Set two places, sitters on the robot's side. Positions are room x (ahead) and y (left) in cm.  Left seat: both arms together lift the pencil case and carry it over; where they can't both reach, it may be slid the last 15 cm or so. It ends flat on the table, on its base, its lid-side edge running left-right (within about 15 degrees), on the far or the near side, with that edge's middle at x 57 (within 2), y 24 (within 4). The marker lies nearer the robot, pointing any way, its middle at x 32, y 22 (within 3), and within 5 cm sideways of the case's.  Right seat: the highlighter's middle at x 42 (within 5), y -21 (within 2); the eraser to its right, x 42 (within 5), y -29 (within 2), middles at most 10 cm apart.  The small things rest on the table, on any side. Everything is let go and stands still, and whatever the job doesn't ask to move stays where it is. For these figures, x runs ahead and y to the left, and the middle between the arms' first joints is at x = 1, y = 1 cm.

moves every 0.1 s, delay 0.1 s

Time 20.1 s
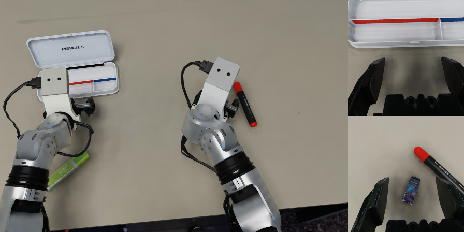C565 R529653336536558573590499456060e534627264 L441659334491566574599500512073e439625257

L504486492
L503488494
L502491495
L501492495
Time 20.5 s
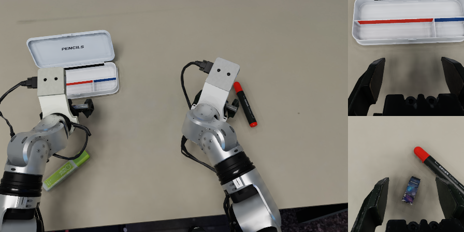C565 R529653336536558573590499456060e534627264 L442655332491566575599500511073e437625256

L501493495
L500493495
L500494496
L500496498
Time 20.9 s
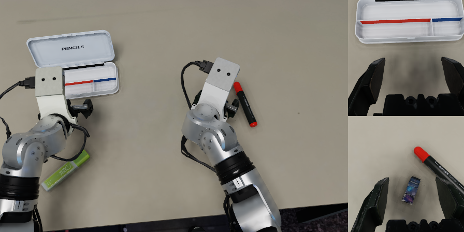C565 R529653336536558573590499456060e534627264 L442652330492566575599500511073e436626255

hold
hold
hold
R501514501 L497500488501507500473
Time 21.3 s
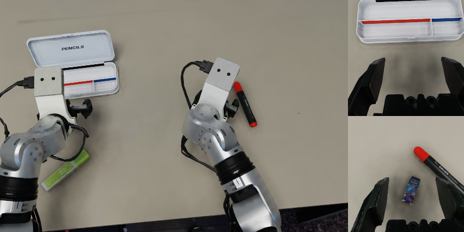C565 R529653336536558573590499456060e534627264 L442652330492566575599500511073e435626254

R501527502 L494501476501515500473
R501528503500499499500 L494499469502521500485
R499521503 L499496469503523498500
R499514502 L500496470504523497500
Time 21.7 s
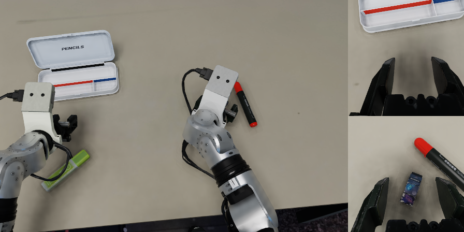C565 R530661336537559572590499455060e533627264 L439653320503566575600501495047e428625245

R498510502 L498495471505522497500
R497504503501499500460 L495494472506522498500
R497500502501499500460 L493494472506521499500
R497498502500499500460 L492493472506521499500
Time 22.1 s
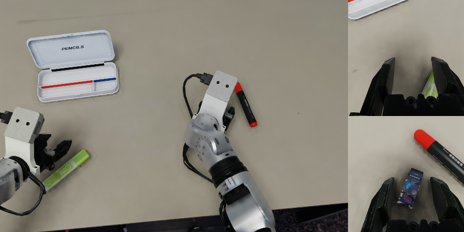C565 R531665336537558572589498455037e532627264 L438654308526564572595497468047e420620232

R496498502500499500473 L491493472506521499500
R497498501500499500481 L489493472506522499500
R496498501501499500481 L487495472505521499500
R496498501501499500481 L486495471505520499500
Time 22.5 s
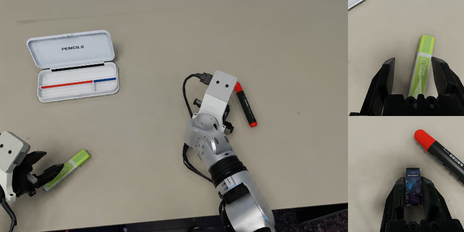C565 R530665336537559572590498456020e532627264 L437654296547560564582496443047e417615223

R498499501 L485497470504520500500
L487497482504513501500
L490498493502505502500
R499488501 L493500498
